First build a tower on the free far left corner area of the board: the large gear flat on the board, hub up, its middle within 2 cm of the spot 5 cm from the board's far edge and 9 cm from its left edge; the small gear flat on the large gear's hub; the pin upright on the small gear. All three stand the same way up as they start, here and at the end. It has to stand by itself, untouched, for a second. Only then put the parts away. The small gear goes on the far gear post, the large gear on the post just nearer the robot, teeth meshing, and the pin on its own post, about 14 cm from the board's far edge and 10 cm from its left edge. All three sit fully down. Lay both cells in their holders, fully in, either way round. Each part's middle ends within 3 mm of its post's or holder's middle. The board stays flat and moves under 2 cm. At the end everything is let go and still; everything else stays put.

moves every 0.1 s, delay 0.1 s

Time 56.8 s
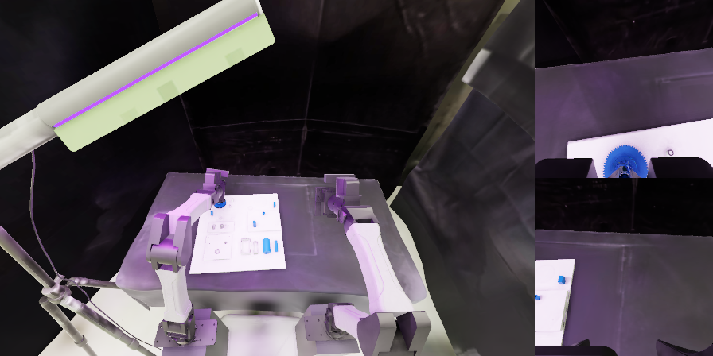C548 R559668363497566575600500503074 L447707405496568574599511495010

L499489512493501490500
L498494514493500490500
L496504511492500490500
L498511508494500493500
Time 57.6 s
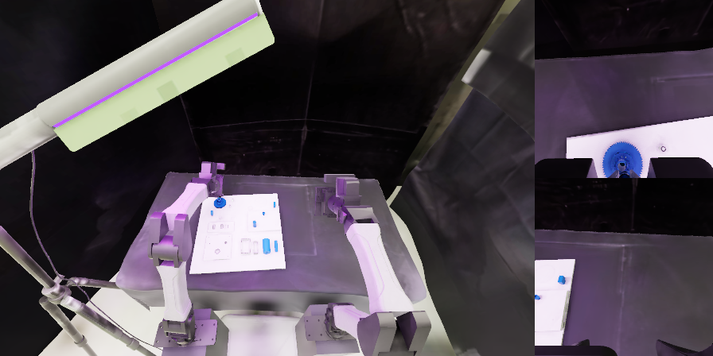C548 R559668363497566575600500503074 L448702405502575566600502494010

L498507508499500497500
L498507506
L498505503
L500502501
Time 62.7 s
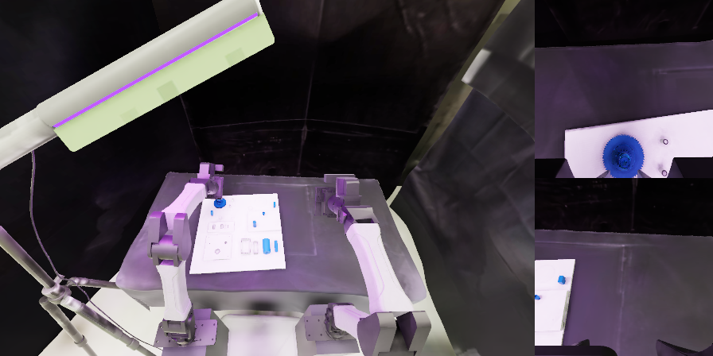C548 R559668363497566575600500503074 L447704403504577563600499495029

L500494501
hold
hold
hold
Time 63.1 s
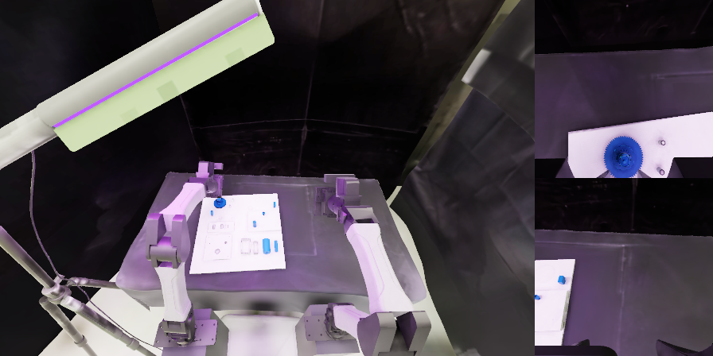C548 R559668363497566575600500503074 L447701403504576565600499495029

L500503503
L501505506501500500500
L502508509
L501510510502500500500
L501512509
L500516507
L500521505
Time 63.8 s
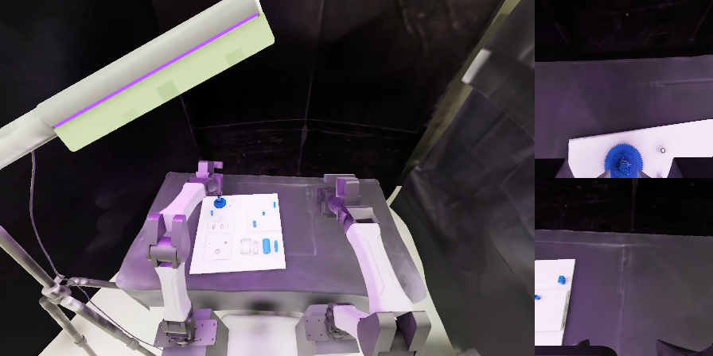C548 R559668363497566575600500503074 L447700406504573568600499495029

L500522505
L500525503496500500500
L500528502495500500500
L500527502495500500500
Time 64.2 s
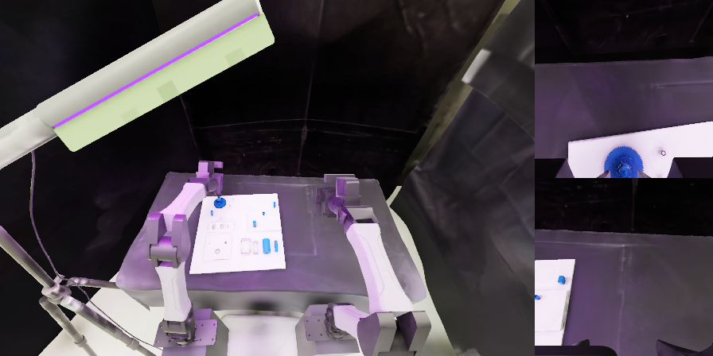C548 R559668363497566575600500503074 L447700406504573568600499495029

L500525502496500500500
L500522502496500500500
L501520502497500500500
L501520502497500500500
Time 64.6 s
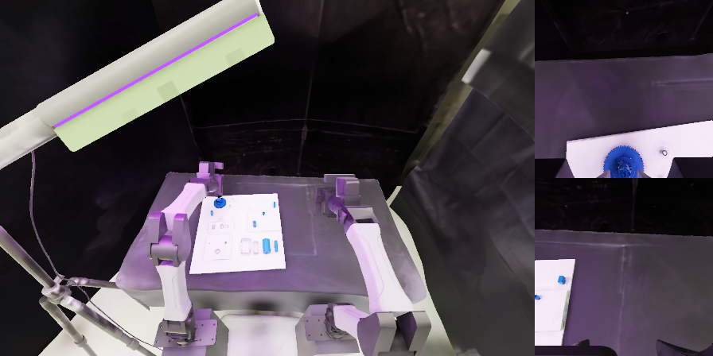C548 R559668363497566575600500503074 L447702406504574568600499495029

L501521502497500500500
L500521501496500500500
L500519499496500500500
L500511500
L501503500
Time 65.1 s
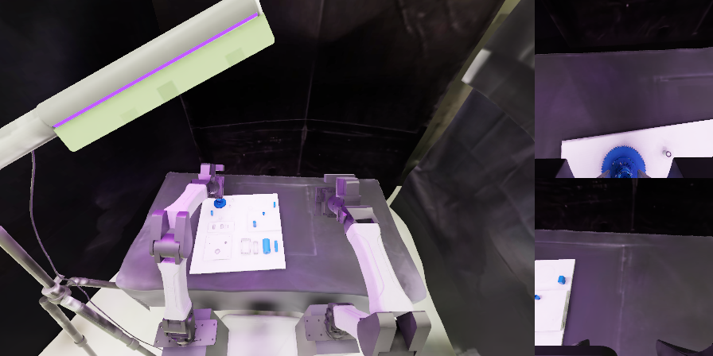C548 R559668363497566575600500503074 L447707407504576565600499495029

hold
hold
L500499500500500500479
L500499500500500500479
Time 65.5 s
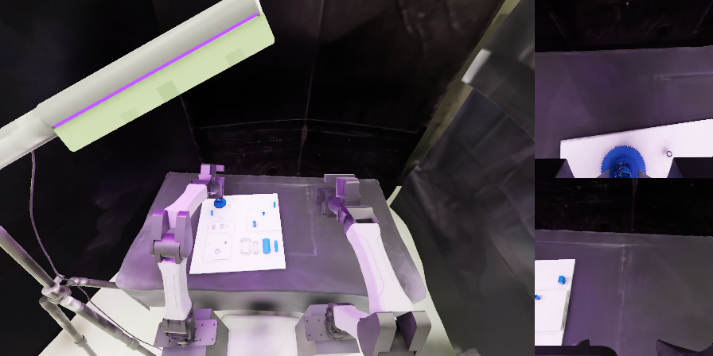C548 R559668363497566575600500503074 L447707407504576565600499495022

L500499500500500500493
hold
hold
hold
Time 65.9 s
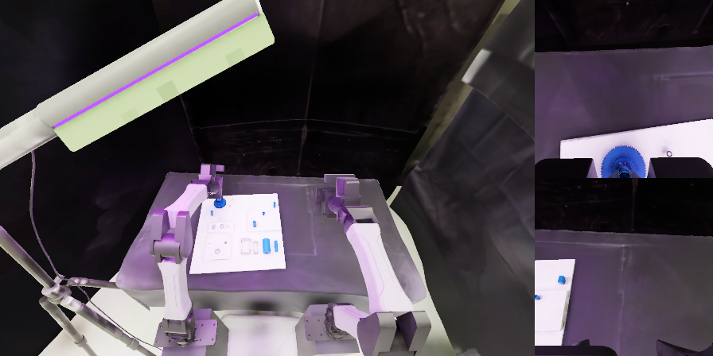C548 R559668363497566575600500503074 L447707407504576565600499495010

L500491501502500500500
L500483501504500500500
L501470494505500500500
L502456486507501499500
L504457472509501499500
L506465461511502499500
L509479455510503499500
L509490463506503499500
